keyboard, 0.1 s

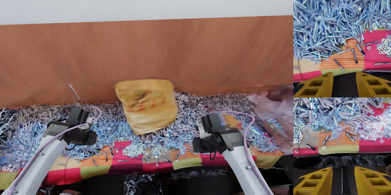R 262 653 299, -1 94 33, 100 -2 7, 30. L -283 668 339, 2 94 34, 100 -2 2, 30. Camera 1189, 1 73 69, 100 -1 0

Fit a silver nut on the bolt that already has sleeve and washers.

R> a12 f10 s1 k1 q1 x1 L> d7 f12 s3 k1 q1
